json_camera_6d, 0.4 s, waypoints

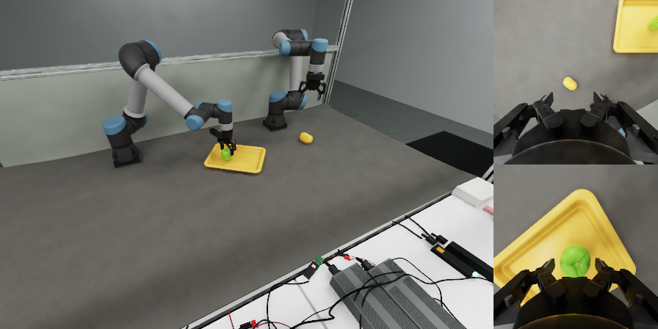R -118 -77 1267, -2 80 60, -67 -45 59, 85. L 372 -385 1252, 0 79 61, -98 -12 17, 85. Camera 760, 0 -80 -60
{"right": {"position": [-0.118, -0.077, 1.267], "rotation": [-0.738, 0.391, -0.550, -0.675, -0.449, 0.586], "gripper": 0.085}, "left": {"position": [0.372, -0.385, 1.252], "rotation": [-0.207, 0.602, -0.771, -0.978, -0.124, 0.166], "gripper": 0.085}}

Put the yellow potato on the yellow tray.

{"right": {"position": [-0.133, -0.161, 1.200], "rotation": [-0.738, 0.394, -0.548, -0.675, -0.446, 0.588], "gripper": 0.085}, "left": {"position": [0.396, -0.319, 1.334], "rotation": [0.193, 0.612, -0.767, -0.981, 0.111, -0.158], "gripper": 0.085}}
